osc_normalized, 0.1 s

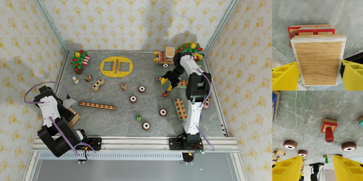R 359 -207 93, -27 42 -87, -79 -61 -4, 50. L 146 414 98, 2 1 -100, -53 -85 -2, 63. Camera -165 3 954, 49 -1 -87, 0 -100 1

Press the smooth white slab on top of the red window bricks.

[0.000, 0.000, 0.000, 0.000, 0.000, 0.000, -0.07, 0.000, 0.000, 0.000, 0.000, 0.000, 0.000, 0.52]
